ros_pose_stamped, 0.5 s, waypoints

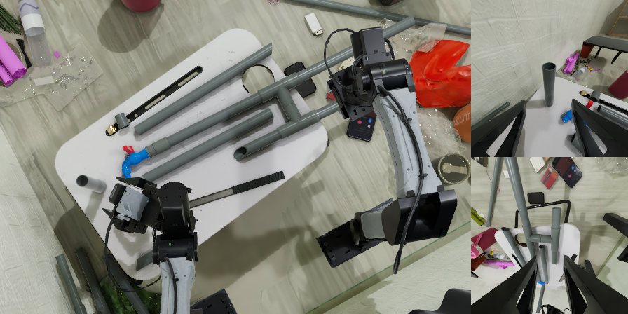R 297 -290 168, 18 15 -97, -98 2 -18, 40. L 335 236 137, 73 59 -34, 63 -77 2, 70. Camera 151 42 1285, 12 -7 -99, -46 -89 0
right_pose: {position: {x: 0.2965, y: -0.2899, z: 0.1679}, orientation: {x: -0.699, y: 0.706, z: -0.009, w: 0.117}}
right_gripper: {position: 0.0396}
left_pose: {position: {x: 0.3354, y: 0.2356, z: 0.1373}, orientation: {x: -0.770, y: -0.282, z: -0.542, w: 0.184}}
left_gripper: {position: 0.0698}

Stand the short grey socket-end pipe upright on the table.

right_pose: {position: {x: 0.2918, y: -0.2960, z: 0.1786}, orientation: {x: -0.700, y: 0.703, z: -0.030, w: 0.119}}
right_gripper: {position: 0.0400}
left_pose: {position: {x: 0.3355, y: 0.2354, z: 0.1368}, orientation: {x: -0.770, y: -0.282, z: -0.542, w: 0.185}}
